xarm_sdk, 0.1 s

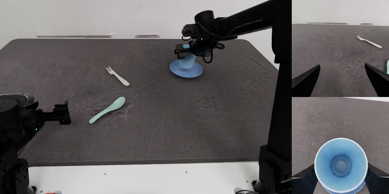R 524 -194 84, 68 13 -72, 19 -98 1, 71. L 230 283 83, 95 -5 -30, -3 -100 6, 88. Camera -157 16 470, 73 -4 -68, -3 -100 2
right.set_servo_cartesian([523.8, -194.2, 84.3, 179.3, -43.7, 11.7])
right.set_gripper_position(685)
left.set_servo_cartesian([230.2, 283.2, 83.3, 169.3, -72.5, 8.3])
left.set_gripper_position(850)

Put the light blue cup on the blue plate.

right.set_servo_cartesian([524.9, -197.7, 84.6, 179.8, -44.3, 11.5])
right.set_gripper_position(538)
left.set_servo_cartesian([230.2, 283.3, 83.3, 169.2, -72.5, 8.4])
